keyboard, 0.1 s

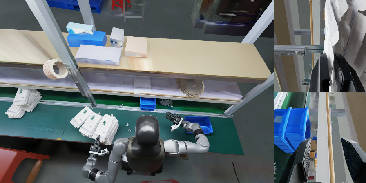R 230 930 418, -83 2 55, -1 -100 1, 41. L -243 973 267, 15 -1 99, 1 100 1, 7. Camera 1125, 1 83 55, 100 -2 0

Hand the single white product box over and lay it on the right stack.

L> x7
